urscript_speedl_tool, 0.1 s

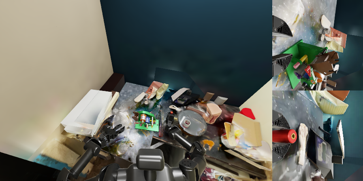R 435 1159 739, 40 26 88, 91 -1 -42, 30. L -147 1046 512, 64 32 70, 77 -22 -60, 37. Camera 1192, 0 71 70, 100 0 0

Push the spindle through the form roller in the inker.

speedl(in_tool([0.135, -0.046, -0.092, 0.28, 0.13, -0.49]), a=5) # right
rq_move(255) # right
speedl(in_tool([0.000, 0.000, 0.000, 0.00, 0.00, 0.00]), a=5) # left
rq_move(166) # left
